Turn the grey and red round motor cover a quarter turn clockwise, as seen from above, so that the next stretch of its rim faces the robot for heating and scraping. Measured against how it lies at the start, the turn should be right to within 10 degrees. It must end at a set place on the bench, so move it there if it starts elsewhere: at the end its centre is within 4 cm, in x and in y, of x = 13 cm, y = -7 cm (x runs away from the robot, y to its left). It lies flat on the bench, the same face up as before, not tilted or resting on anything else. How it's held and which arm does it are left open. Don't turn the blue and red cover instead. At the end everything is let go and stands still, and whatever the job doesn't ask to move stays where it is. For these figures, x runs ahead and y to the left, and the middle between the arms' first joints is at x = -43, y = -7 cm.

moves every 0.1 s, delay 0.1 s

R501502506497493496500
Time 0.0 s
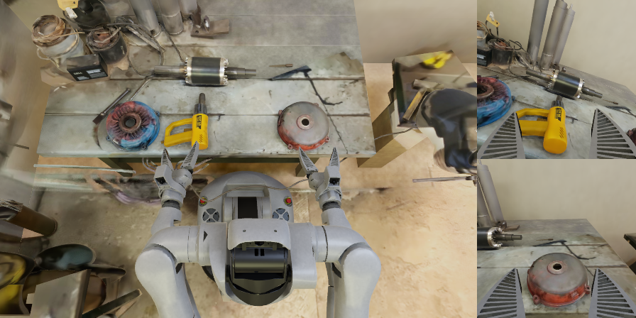C572 R572772350500537593600501500118e553729190 L446770353502535594594467510119e459729189

R501504512494487493500
R499501516494484492500
R498499517494483492500
R498500518494483491500
R498500519494483491500
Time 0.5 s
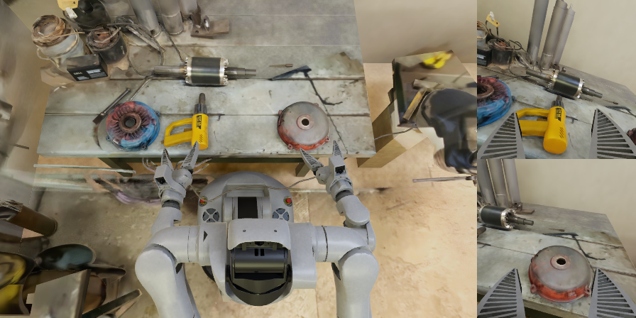C572 R573775355484548586597490523118e571746202 L446770353502535594594467510119e459729189

R500502518493483491500
R501502517493483490500e571509556
R502503517494483490500e569495552
R503504516493483490500
R503505515493483490500
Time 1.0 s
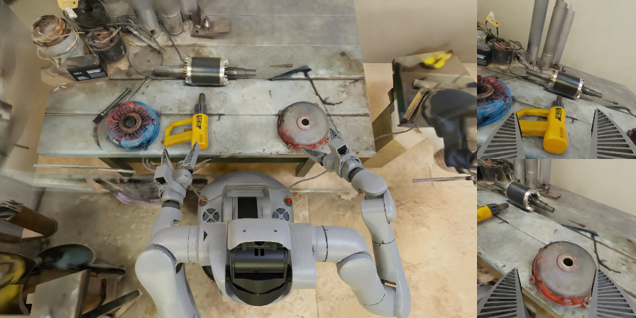C572 R573777361470560574585482549118e600754225 L446770353502535594594467510119e459729189

R504504516493483490500
R503505516493483490500
R502506515493483490500
R502506515494483491500
R503506515494483491500
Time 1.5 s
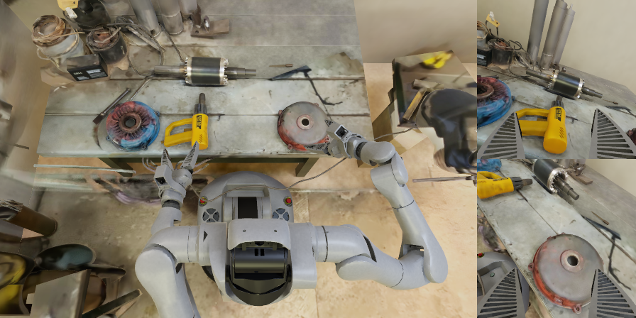C572 R574781369461576552561479576118e624739250 L446770353502535594594467510119e459729189

R503506514493483490500
R505504515494483490500
R506502517495483490500
R507502517495483490500
R510496523497484489500e494497549
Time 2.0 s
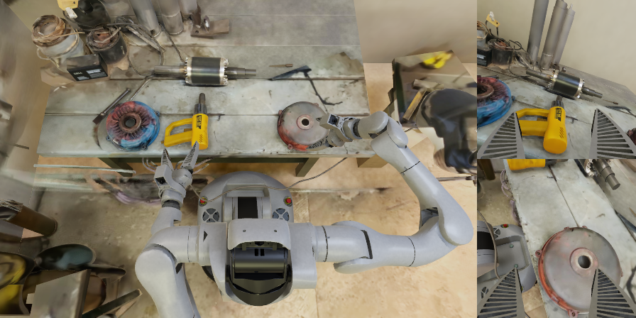C572 R573790371461588527533485593118e633721271 L446770353502535594594467510119e459729189

R508491527497482490500e484520554
R500492528496480490500e479519559
R496493528496479490500e483495560
R496488525499487494500e492485540
R501487525500489494500e495474534
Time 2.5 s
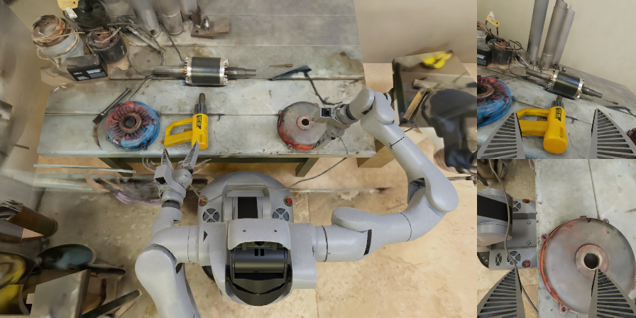C572 R576795374470595507505495600118e629721290 L446770353502535594594467510119e459729189

R502492520499489494500
R501489521500489495500
R500488517502494498500
R498490513501495498500
R499500505499495497500
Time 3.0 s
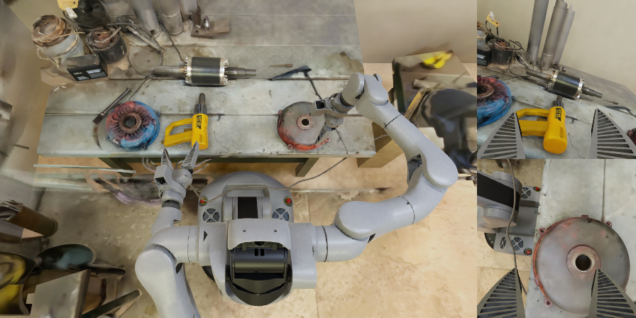C572 R577795379477597499489499599118e627712302 L446770353502535594594467510119e459729189

R498499507499494497500
R499501506498494497500
R499500506498494498500
R498498506499495498500
R498498504500497499500
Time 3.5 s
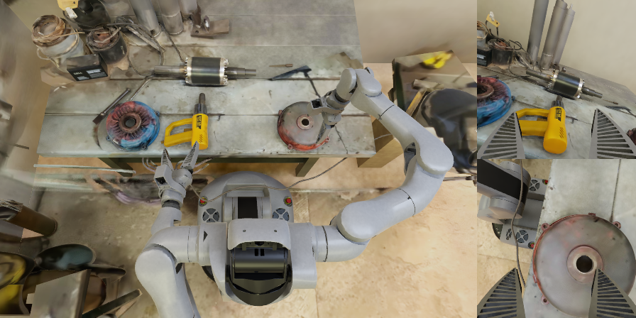C572 R577798381483598493480503598118e624708308 L446770353502535594594467510119e459729189

R498497502
hold
hold
hold
R499507496500500500492
R499513492500500500492
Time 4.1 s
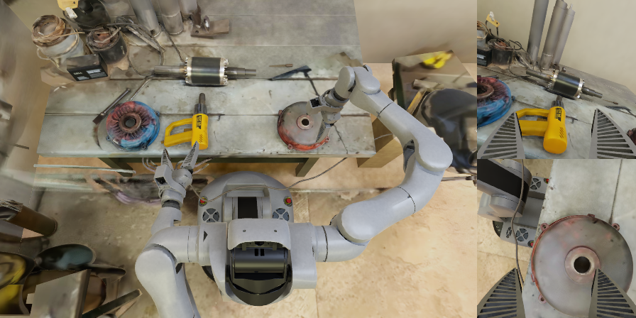C572 R576797381483598493478503598117e623706310 L446770353502535594594467510119e459729189

R498519492
R499520495e500498501
R499520497e499495503
R497511504
R496510504
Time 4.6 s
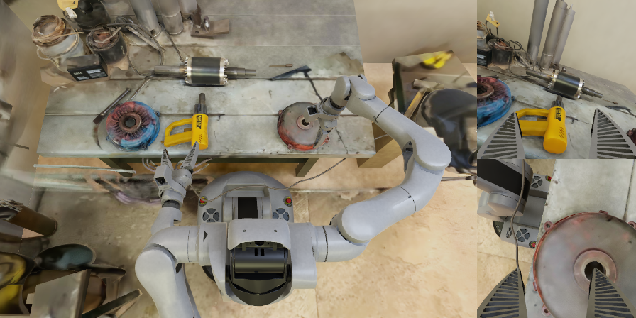C572 R576806378484598493479504598110e624707309 L446770353502535594594467510119e459729189

R497511500
R498511498
R499507498e499494504
R499507498e499492504
R498500506
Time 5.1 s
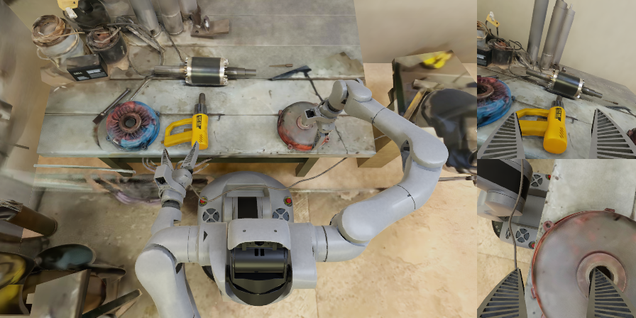C572 R575811378483598492479504598110e623707309 L446770353502535594594467510119e459729189

R498503504
R498506501
R498507499
R498506498e498494504
R499504498499500500462e499494503
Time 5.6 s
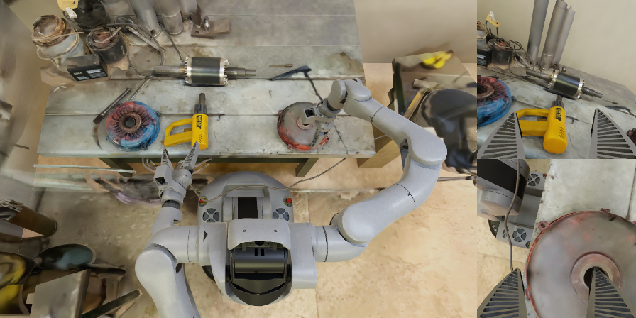C572 R574812379483598493479503598111e623706310 L446770353502535594594467510119e459729189

R500497504500500500462
R501499500500500500478
R500499500500500500478
R500500500500500500478
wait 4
R501498500
R500497500
R500495500
R500494500
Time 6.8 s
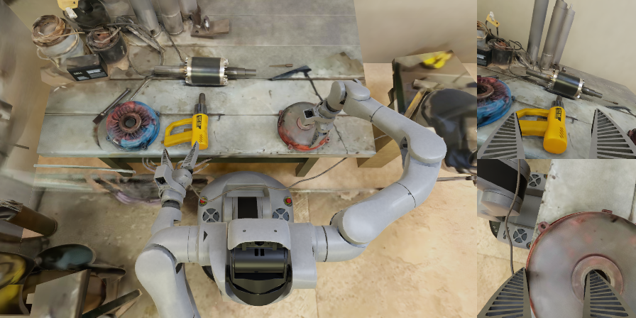C572 R574813378483598492478504598094e623704311 L446770353502535594594467510119e459729189

R501492502
R500491504e500488502
R499490505e500486503
R496486508
R496486508
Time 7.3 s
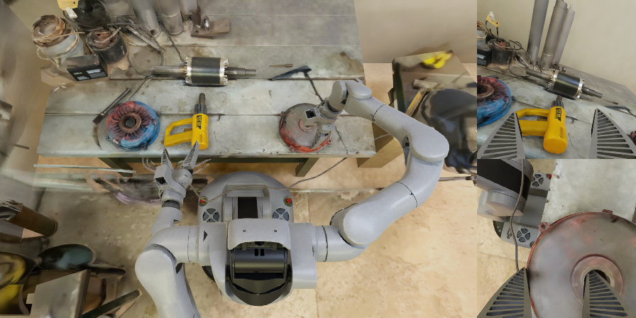C572 R575811377484598491479505598092e623701311 L446770353502535594594467510119e459729189

R496489504
R498492503
R498495503
R498496503
R498496503
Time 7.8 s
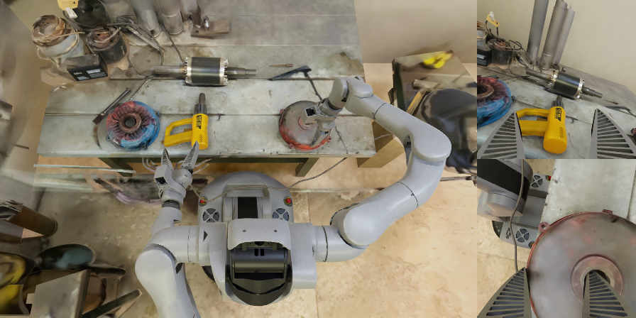C572 R575808378484598492478504597092e623700311 L446770353502535594594467510119e459729189

R499496504
R499497504
R499498503
R499498503
R498498502
R498498502
R499498502
R499498503
R499498503
R499498502
R498498502
R498498502
R496497502500501500490
R494496502500502500490
R491495503501504500490
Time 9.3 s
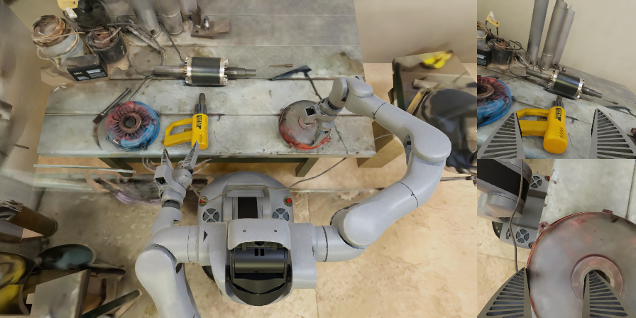C572 R574808378484598492479505598092e623700311 L446770353502535594594467510119e459729189

R487494504501505500490
R482493506502507501490
R480493506502509501490e495492507
R476495506501511500490e493493510
R476496507501512499490
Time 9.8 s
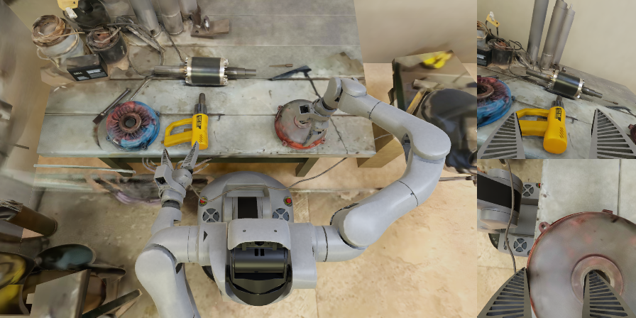C572 R567806378482598494493505600092e622699313 L446770353502535594594467510119e459729189

R473497507501512500490
R473500503500512500490
R474500504501512499490
R474500505501512499490
R475501505501512500490
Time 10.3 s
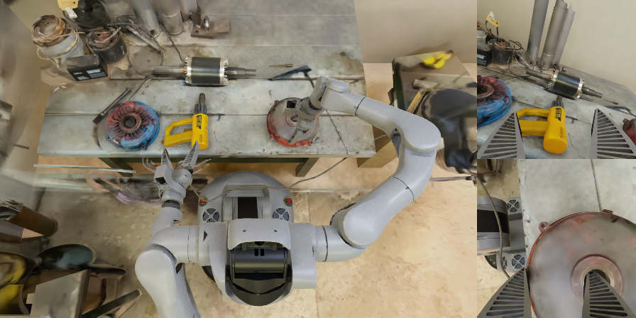C572 R554805381481598499515504599092e616699319 L446770353502535594594467510119e459729189

R475502504500512500490
R476502505500513499490
R475502505500513499490
R477502506500512499490
R477503505500512499490
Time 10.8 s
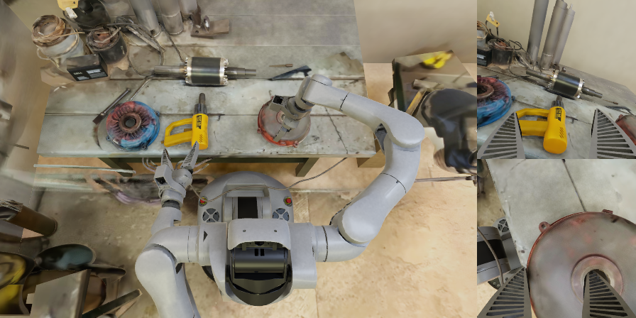C572 R541805383481598503538504592092e608705326 L446770353502535594594467510119e459729189

R477503505501512499490
R477504504500512499490
R477505503499513499490e476509510
R476503506500513499490e477504510
R477499512502512499490
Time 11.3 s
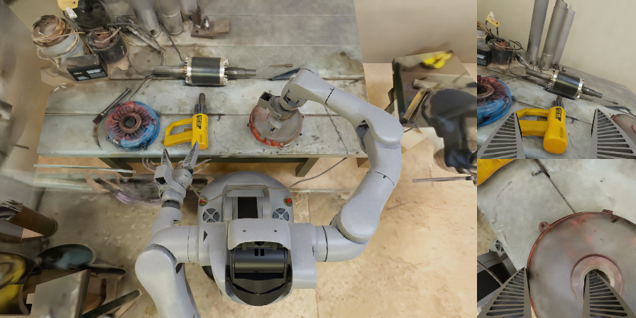C572 R529806384483598506558505581092e596712331 L446770353502535594594467510119e459729189

R477498515502513500490
R474500511501513501490
R474500510501513500490e485489508
R477501512501513499490e486485509
R477494516502513500490
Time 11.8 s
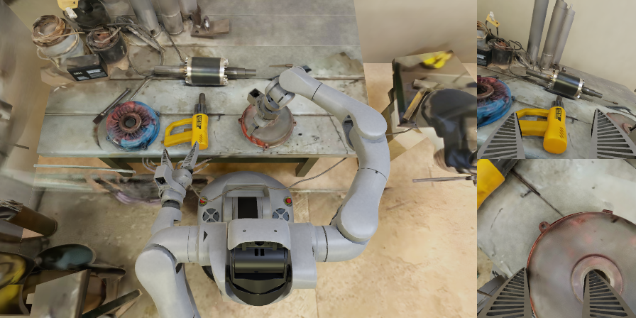C572 R518807387486599508575505566092e587712335 L446770353502535594594467510119e459729189

R476493520504513500490
R478498512502513499490
R478499511501513499490e482490506
R478500512501513500490e481487506
R478497515502512500490
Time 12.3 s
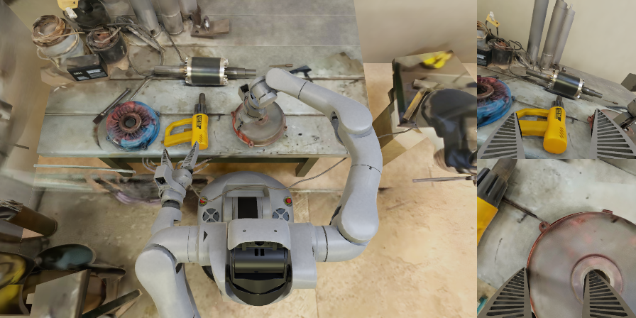C572 R507807392488599512588505546092e579709337 L446770353502535594594467510119e459729189

R478498516502513500490
R482503511501512499490
R485506507500510499490e481493503
R491504503500505499490e489487503
R492498508502504500490
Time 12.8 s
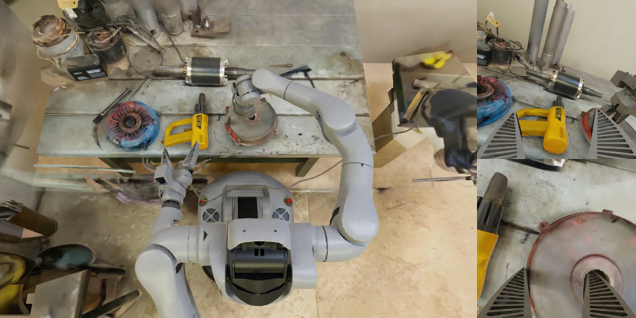C572 R498809396491599514596504529092e570708339 L446770353502535594594467510119e459729189

R491498510502505500490
R496503505501504499490
R498505502e494492501
R499506502500502500490e495491502
R497499506
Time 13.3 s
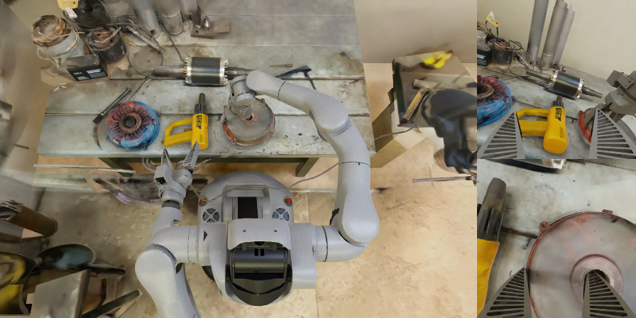C572 R496810397492599515597504523092e567706339 L446770353502535594594467510119e459729189

R497499507
R501504502
R501504501
R502505502
R502505502
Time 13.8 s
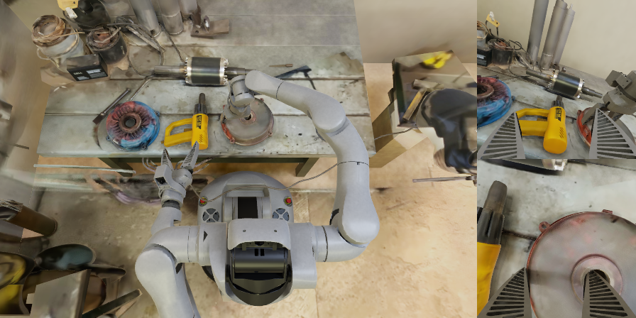C572 R494810398491598516597505522092e565705340 L446770353502535594594467510119e459729189

R503504502e498496501
R502503502e498495501
R501499503
R501499503
R501499503
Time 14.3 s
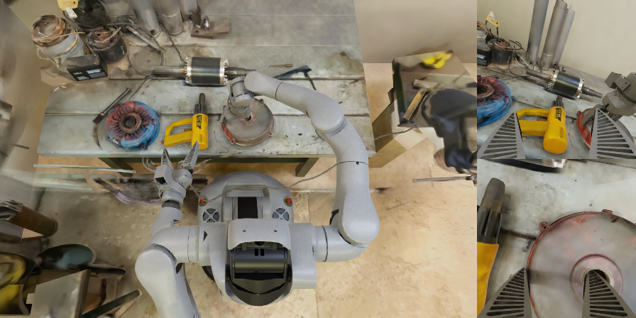C572 R494812398492598516597505522092e565704340 L446770353502535594594467510119e459729189

R501499503
R501500502
R502500502
R501499502
R501499502
R501500502
R501500502
R502499502
R502499502
R502500502
R502501503
R502501503
R501501501501501499522
R501501500501501499522
R500498498500500499519
R501496497
R501486495500500500508
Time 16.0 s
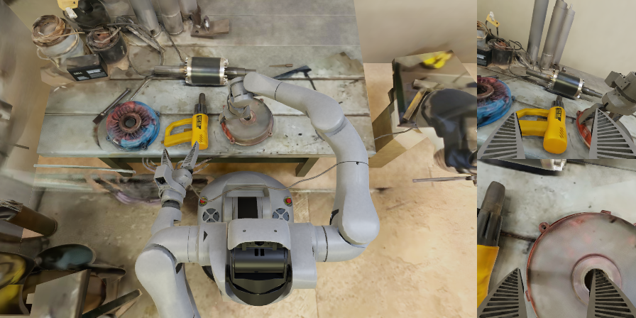C572 R494811398492598517598504521112e565703340 L446770353502535594594467510119e459729189

R501478494500500500508
R503467495500500500505
R503461493
R503461489
R503464485
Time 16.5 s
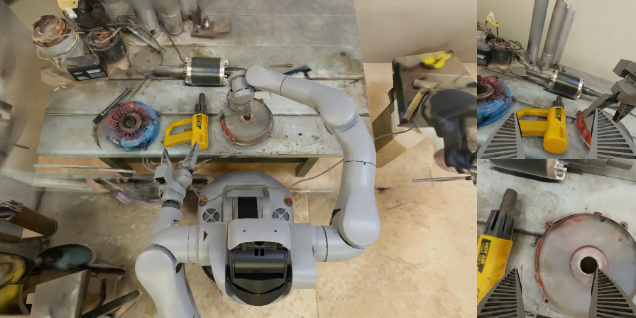C572 R494797394492598516598504522118e570695341 L446770353502535594594467510119e459729189

R503479491e509478500
R503492498e502488500
R503500501
R501502499
R501502499
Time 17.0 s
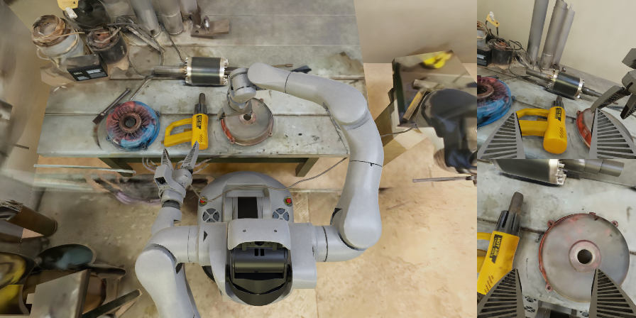C572 R495789391492598517598504522118e573688341 L446770353502535594594467510119e459729189

R501502499
R501502499
R501502499
R501502499
hold
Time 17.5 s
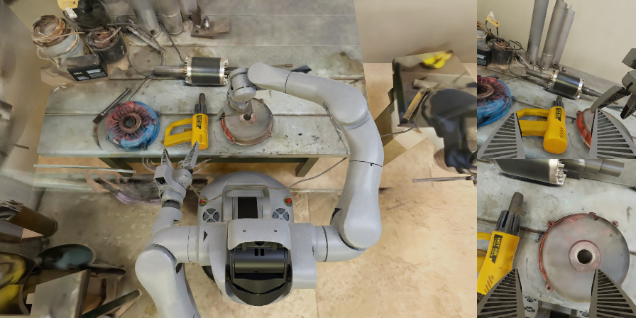C572 R495790391492598517598504522118e573688341 L446770353502535594594467510119e459729189

hold
hold
hold
hold
hold
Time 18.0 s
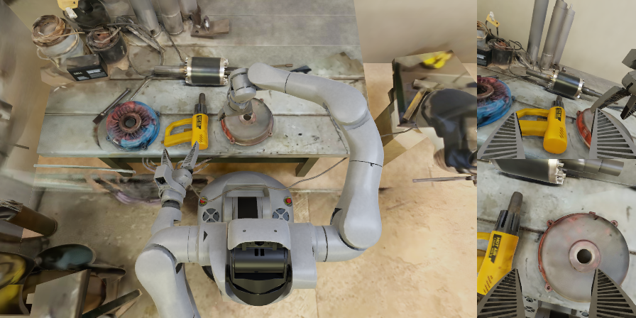C572 R495790391492598517598504522118e573688341 L446770353502535594594467510119e459729189

done
